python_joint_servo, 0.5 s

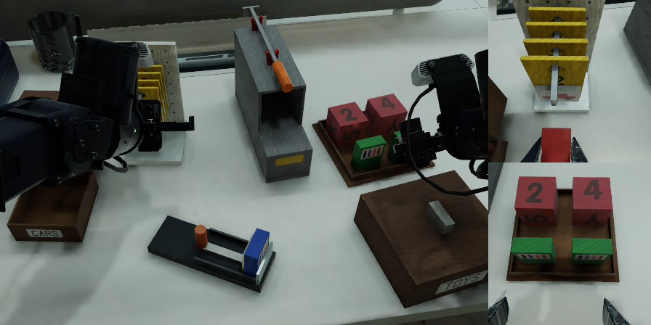R joints 3 85 58 -16 -5 -4, 417 -261 121, 69 12 -71, 17 -99 -1, 59. L joints -26 100 76 -15 -13 -10, 464 126 154, 76 -12 -64, -15 -99 1, 18. Camera -37 54 602, 67 -10 -73, -14 -99 0
right.servo_j([0.047, 1.488, 1.009, -0.271, -0.079, -0.068])
right.gripper.move(0.059)
left.servo_j([-0.457, 1.743, 1.328, -0.265, -0.230, -0.169])
left.gripper.move(0.018)

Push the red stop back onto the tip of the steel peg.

right.gripper.move(0.060)
left.servo_j([-0.442, 1.758, 1.363, -0.295, -0.215, -0.157])
left.gripper.move(0.000)
